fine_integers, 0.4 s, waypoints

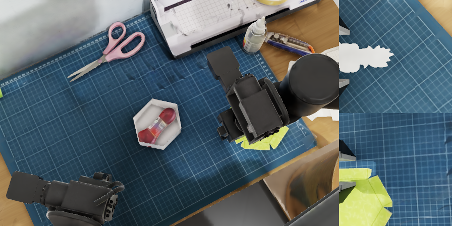R 227 -155 31, -1 0 -100, -11 -99 0, 32. L 241 156 37, 0 0 -100, 73 -68 0, 65. Camera 172 37 836, 19 -11 -98, -51 -86 0
22701,-15494,3143,-31341,1778,81,3235,24078,15578,3680,-28765,-12517,-12,6496

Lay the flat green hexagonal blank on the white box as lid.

22747,-15385,2403,-31349,1747,37,3209,24071,15593,3680,-28767,-12514,-13,6500
